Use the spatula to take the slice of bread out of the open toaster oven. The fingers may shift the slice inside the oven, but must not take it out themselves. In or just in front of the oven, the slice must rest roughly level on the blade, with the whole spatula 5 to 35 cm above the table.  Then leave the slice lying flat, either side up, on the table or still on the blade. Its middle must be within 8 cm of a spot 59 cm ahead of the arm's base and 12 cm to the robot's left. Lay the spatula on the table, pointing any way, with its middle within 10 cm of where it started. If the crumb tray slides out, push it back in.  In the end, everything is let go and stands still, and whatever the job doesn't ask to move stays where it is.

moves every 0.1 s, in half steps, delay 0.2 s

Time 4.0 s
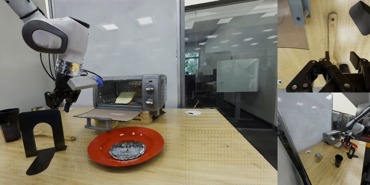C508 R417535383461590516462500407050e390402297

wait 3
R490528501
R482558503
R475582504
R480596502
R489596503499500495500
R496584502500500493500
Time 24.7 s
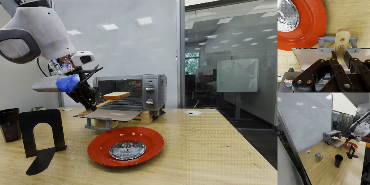C508 R451532380517589543407500536024e390400292

hold
hold
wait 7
R494472483497500501490
R491466476
R478430450494500503490
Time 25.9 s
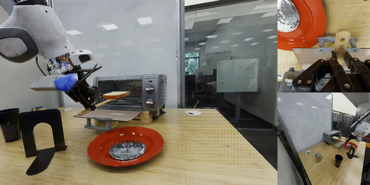C508 R451531380517589543407500536024e388399289

R455410423492502507490
R436396395488502509490
R417410392490504508490
R406430399492504507490
R399452411491504504490
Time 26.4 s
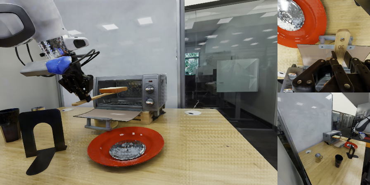C508 R447518371515591540406500535024e378397275

R395472438492504502490
R395486462495504501490
R395494478495504501490
R423498485496504502490
R421498493496504502490
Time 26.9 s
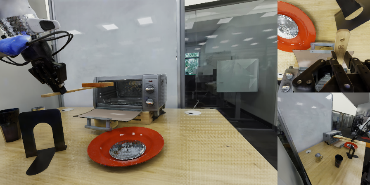C508 R429512363515591538406501535024e361398258

R418500498496504502490
R403502504498504503490
R423500501498504503490
R421500500498506503490
R416500502498506503490
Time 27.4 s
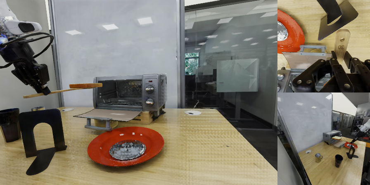C508 R415512365515591538406501534024e355401252

R402502505498506503490
R423500501500504504490
R421502500500506504490e469520470
R418502501500506504490e468520472
R406504506498506503490
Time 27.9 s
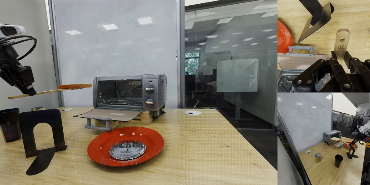C508 R402512368515591538406501534024e351403249

R427502502498506503490
R431518504498506503490
R431534506500506504490
R426548508500506504490
R439570509500504504490
